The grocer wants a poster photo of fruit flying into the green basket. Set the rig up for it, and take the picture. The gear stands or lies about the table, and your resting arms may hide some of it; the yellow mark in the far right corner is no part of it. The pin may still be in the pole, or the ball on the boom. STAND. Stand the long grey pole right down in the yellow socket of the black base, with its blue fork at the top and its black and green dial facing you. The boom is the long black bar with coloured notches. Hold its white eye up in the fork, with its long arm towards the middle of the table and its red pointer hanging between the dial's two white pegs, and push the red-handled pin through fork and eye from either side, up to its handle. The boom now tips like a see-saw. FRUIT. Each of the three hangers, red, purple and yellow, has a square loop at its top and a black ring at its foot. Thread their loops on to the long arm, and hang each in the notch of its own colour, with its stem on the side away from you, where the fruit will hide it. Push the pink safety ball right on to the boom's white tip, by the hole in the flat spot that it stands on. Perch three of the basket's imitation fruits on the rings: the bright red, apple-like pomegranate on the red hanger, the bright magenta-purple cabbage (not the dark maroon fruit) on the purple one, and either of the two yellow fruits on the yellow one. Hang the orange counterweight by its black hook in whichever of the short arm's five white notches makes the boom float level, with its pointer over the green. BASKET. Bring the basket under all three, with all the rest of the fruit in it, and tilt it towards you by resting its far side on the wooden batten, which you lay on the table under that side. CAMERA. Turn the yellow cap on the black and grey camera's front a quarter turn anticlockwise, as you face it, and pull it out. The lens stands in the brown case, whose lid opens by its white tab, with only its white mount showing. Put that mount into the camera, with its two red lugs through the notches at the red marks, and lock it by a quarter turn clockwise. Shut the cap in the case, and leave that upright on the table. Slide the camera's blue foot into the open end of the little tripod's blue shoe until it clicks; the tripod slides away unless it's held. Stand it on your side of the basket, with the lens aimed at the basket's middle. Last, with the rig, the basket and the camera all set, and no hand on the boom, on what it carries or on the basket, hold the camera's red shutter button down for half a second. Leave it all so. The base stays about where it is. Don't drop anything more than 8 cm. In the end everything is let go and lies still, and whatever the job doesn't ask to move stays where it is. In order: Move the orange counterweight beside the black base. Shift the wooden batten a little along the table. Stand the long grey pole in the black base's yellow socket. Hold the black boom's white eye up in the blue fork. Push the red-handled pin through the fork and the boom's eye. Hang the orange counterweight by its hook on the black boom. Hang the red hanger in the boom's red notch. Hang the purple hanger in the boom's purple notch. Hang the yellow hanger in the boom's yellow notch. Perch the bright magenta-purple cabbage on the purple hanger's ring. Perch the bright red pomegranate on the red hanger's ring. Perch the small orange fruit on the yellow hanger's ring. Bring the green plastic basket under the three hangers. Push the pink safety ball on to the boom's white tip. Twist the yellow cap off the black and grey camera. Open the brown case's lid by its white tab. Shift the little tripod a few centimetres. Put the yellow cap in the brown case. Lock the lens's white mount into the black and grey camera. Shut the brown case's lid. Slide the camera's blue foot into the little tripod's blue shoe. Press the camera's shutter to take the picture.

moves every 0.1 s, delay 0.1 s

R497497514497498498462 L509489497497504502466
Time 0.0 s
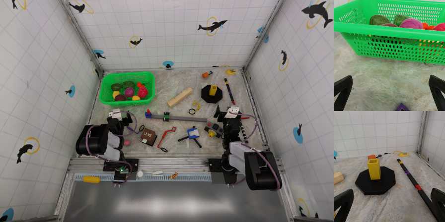C560 R585698372517512598598506482096 L419719373486532594599495516096

R495493527495496497462 L519477493494507505466
R492487539493494496480 L527466491493510507483
R491483545494492495500 L531469493490512508500
R491485544493491494500 L528488490482510509500
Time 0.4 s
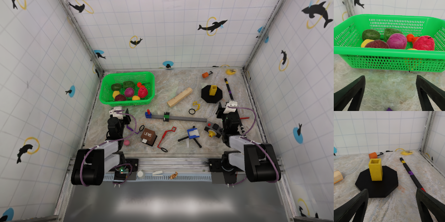C560 R583696382513517598599504486058 L427704372496526597600498505063

R490492544491491494500 L526496488479509510500
R490495543490490494500 L528492491483509511500
R490496544490489494500 L529484496488510510500
R491497544490489494500 L529480501491510510500
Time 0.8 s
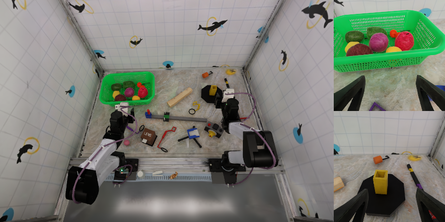C560 R580693397506525597600498494058 L438700371507541591599505491063

R490499544490489495500 L530479507494510509500
R490501544489489495500 L533480511496510508500
R491503544489489495500 L535481514497510507500
R494504529492491496500 L523484510499506505500
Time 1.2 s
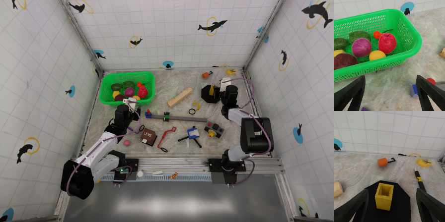C560 R578692410500532595600495502058 L448696373515547587597509478063

R495506527492491497500 L523484513501506505500
R495509530491490497500 L527485516502508504500
R494506541491489497500 L537485520501511505500
R495505531493491497500 L530483517503508503500
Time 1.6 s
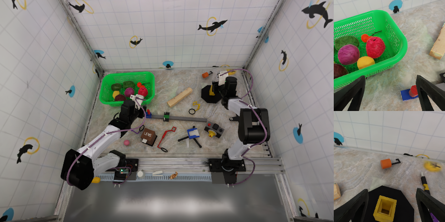C560 R576693423492540591599492512058 L457696377521552583594513468063

R495509528492490498500 L533484517504510502500
R495513531490488498500 L536487518504511502500
R496514540490487498500 L544489522503514502500
R496513527492490499500 L536485519505511500500
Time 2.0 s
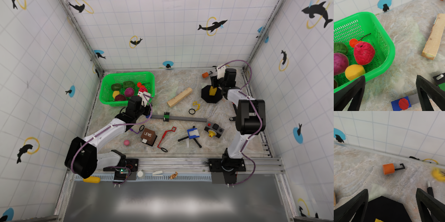C560 R575694434485546587597492521058 L466698381526556579590516459063

R495518523491489499500 L537486518505512499500
R494521524489487500500 L540489519505513499500
R495522535489485500500 L547493522504515500500
R497520522491489500500 L538491517505512499500
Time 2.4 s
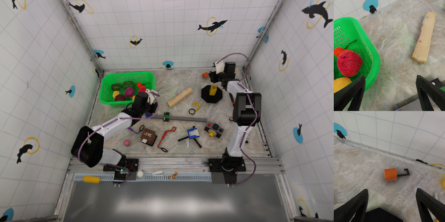C560 R574697443478552583595493529058 L474700385532558575586517451063

R496525515490489501500 L537492517505513499500
R494526514490489501500 L539495518504513499500
R495524522492488502500 L544499521504514499500
R494527520492489502500 L546505520503515499500
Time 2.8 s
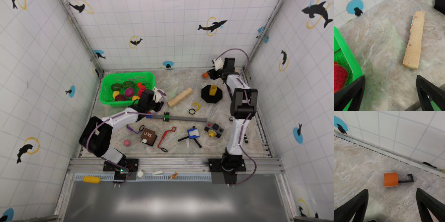C560 R573702451471557577592495538058 L483704390538560570580517442063

R492530515492490502500 L545508519503515499500
R490526510493492502500 L540504518503513498500
R491521507495494501500 L539506517503513498500
R491517505496496501500 L537505515503512498500
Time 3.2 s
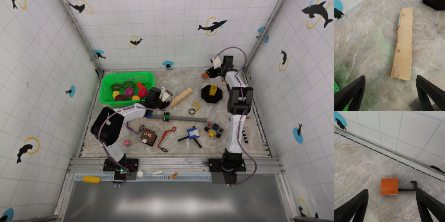C560 R572708458466560572590498544058 L493711395545563563572516433063

R492513506497497501500 L535506515503511498500
R494511505498497501500 L528501511503509498500
R494511503498497501500 L524499509504507498500
R493511502498497501500 L523498509504507497500
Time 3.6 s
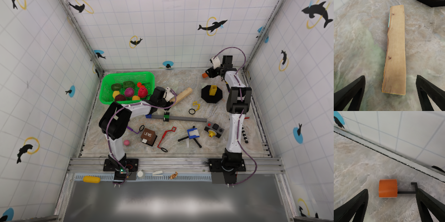C560 R572710460465561571590499544058 L499717397549565558567515427063

R493511502498497501500 L523499510504507497500
R493510502498497501500 L522500509503506498500
R493510502498497501500 L520498508503505498500
R493509501498497501500 L519495507504505498500
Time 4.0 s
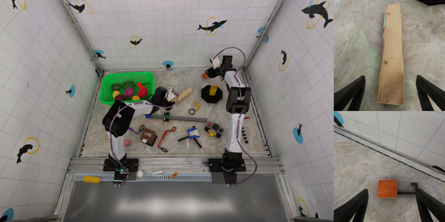C560 R572711460465561571590499544058 L502720399550566556565515425063

R493509501498497501500 L518496507504505498500
R493509500498497501500 L517497507503505498500
R493509500498497501500 L517498508503505498500
R493509499498497501500 L517497507503505497500
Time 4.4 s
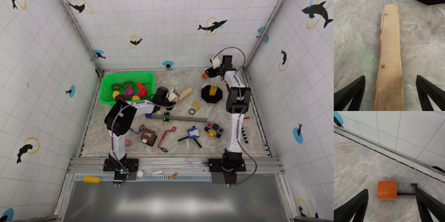C560 R572711461465561571589499545058 L504721400551566555563515424063

R494506499 L515495505503504498500
R495501500 L513493505503504498500
R496498500 L513492505504503498500
R497497501 L512492505504503498500
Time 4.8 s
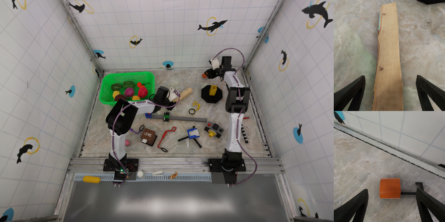C560 R571714460463562569589501546058 L505722400552566555562515423063

L512493504503503498500
L510494504503503498500
L507495503502502498500
L503498501
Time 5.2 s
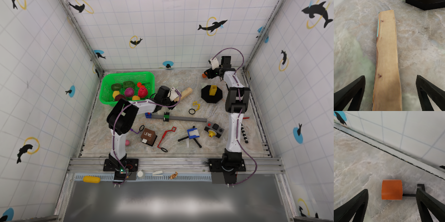C560 R570713460463562569588501547058 L507721401554564555561515422063

hold
hold
hold
hold
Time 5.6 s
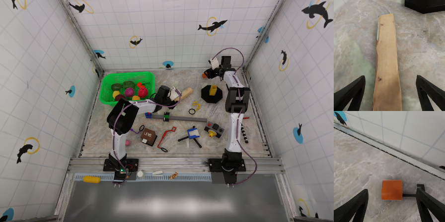C560 R570713460463562569588501547058 L508720402555563555560516422063

R500505500 L504506504
R498511500499501500500 L508510508
R497515501 L511513513499499501500
R496519502 L512513514
R497521504500502500500 L511510514500498500500
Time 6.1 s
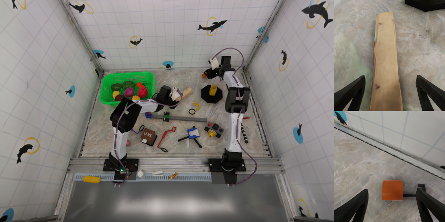C560 R570714460462562569588501547058 L510724404555563554560515421063

R497521506 L509510513
R499518507501503500500 L506510511500497500500
R500516508501504500500 L504509510500496501500
R501514509501504500500 L503507510500496500500
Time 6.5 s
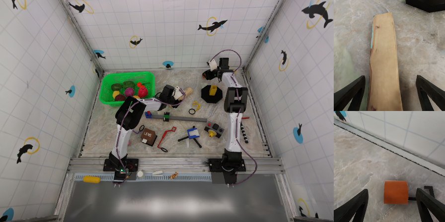C560 R568719461462563568588501548058 L515728408556563554559515421063

R501512510502504499500 L504505510500496500500
R501509511502504499500 L502504509500496500500
R501506511503504499500 L500504507500496500500
R501504512503504499500 L498503505500496500500
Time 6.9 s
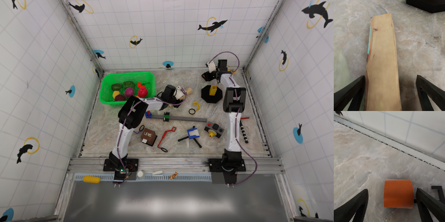C560 R567723462462563567588502548058 L517729410556563554559516421063

R502503511503504500500 L497502504500496500500
R502504511503504500500 L497501504500496500500
R502505510502504500500 L497500504500496500500
R502504509502504500500 L496500504499496500500
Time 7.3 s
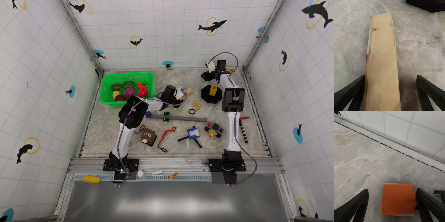C560 R567725464462563568588501548058 L517730410556563554559516421063

R502503508502504499500 L497500504499496500500
R503502506501504499500 L497501503499497500500
R503501506501504499500 L497502501
R503501506501504500500 L498503499
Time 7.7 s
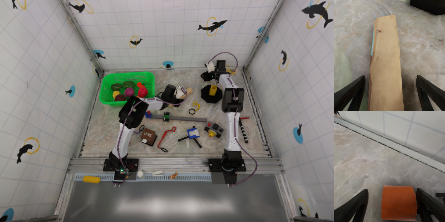C560 R566725465462562568588501548058 L517729411555562556561516422063

R504503505501504500500 L498503499
R504504504500504500500 L498503499
R503503504501503499500 L499503499
R502501503 L499502499
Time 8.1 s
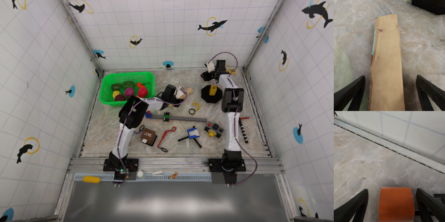C560 R567726465464563569589501546058 L516729411554563556562515423063

R501499502 L499502499
L499501499
L499501499
L499501499
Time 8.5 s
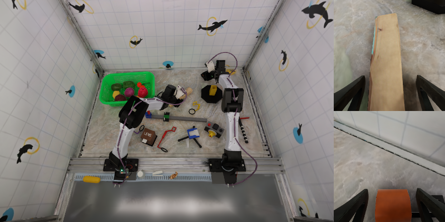C560 R567725466465562571589500545058 L516729411554563556562515423063

R500502498
R500502498
R500502498
R500502498
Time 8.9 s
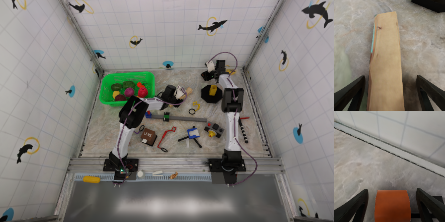C560 R567725466465561571589500545058 L516730411554563555562515423063

R500502498
hold
hold
R500498500500500500492 L500499500501500500492
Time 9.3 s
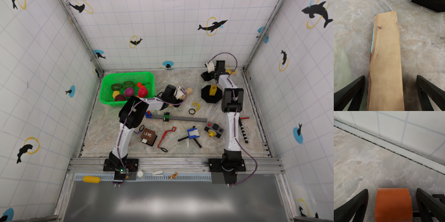C560 R567726466465562570589500545058 L516730411554563555562515423063

R500498500500500500492 L500499500501500500492
R500499500500500500484 L500499500501500500484
R500499500500500500484 L500499500500500500484
R500499500500500500484 L500499500500500500484
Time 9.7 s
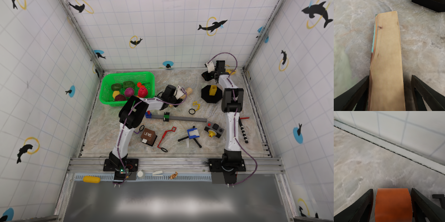C560 R567726466465562570589500545042 L516730411554563555562515423046

R500499500500500500484 L500500499500500500484
R499499499500500501484 L500500499500501500484
R499499499500500501492 L500500499500501500492
R500499499499500501492 L500500499500500500492
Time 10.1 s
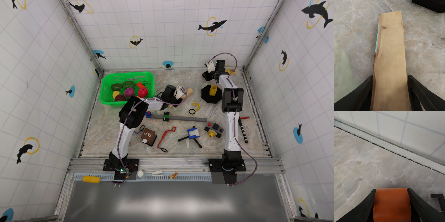C560 R567726466465562571589500545035 L516730411554563556562515423041

R500499499499500500492 L499500500500500500492
L499500500
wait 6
R500491497 L499488502500501500490
R500482494 L498476506501503500490
R501473490 L500468513501507501490
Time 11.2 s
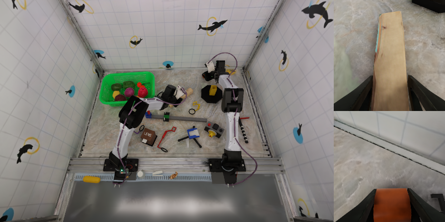C560 R567726466465562570589500545035 L516730411554563556562515423041

R502464486 L501460520501512500490
R508455482500500498490 L502458529502518499490
R514446481502500496490 L502463535503523498490
R524441480503499492490 L500482530501526499490
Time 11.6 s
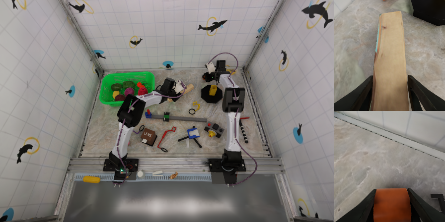C560 R567726460465568564589504544035 L516719418559563551554516418041

R531437480505498488490 L498503518498529502490
R532439488508498489490 L499514503495525503490
R538444485507498487490 L501514495496525502490
R540452481504496484490 L502507492498525501490
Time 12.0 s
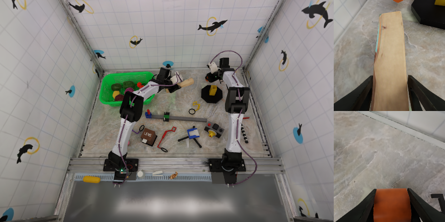C560 R572719452469575558589501546035 L514718429567563539536518409041

R537459479502496484490 L502500495500524499490
R536461474501493482490 L501498496502523498490
R536460471501491481490 L500499493503523499490
R531459476502492484490 L501501490502521499490
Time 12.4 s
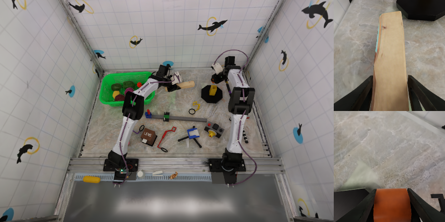C560 R580717444476583551586494550035 L514719430572564526517520404041

R530461472501490483490 L503505488503519499490
R530465469500488482490 L504507487503518498490
R524469475501490485490 L503506489502514498490
R524473471499488484490 L503507492501511497490
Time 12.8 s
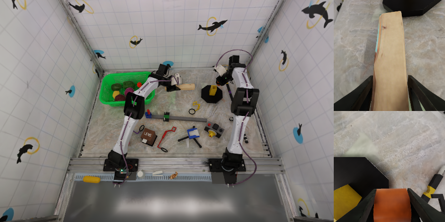C560 R586714435483589542579487559035 L515721429575564517502524403041

R524475468498487482490 L503508494501508497490
R522479462496484480490 L503507495500506497490
R520481459495483479490 L503509496500505497490
R519483460495482479490 L502508496499504496490
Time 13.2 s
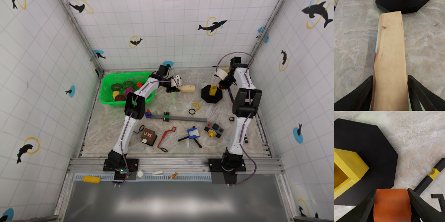C560 R590714422492595531567483572035 L515723428575564515497526404041

R518486461495482478490 L502508496498504496490
R516489461495482478490 L502506497498504496490
R513491462495482478490 L503503498499504496490
R509493464495481477490 L503502498499503496490
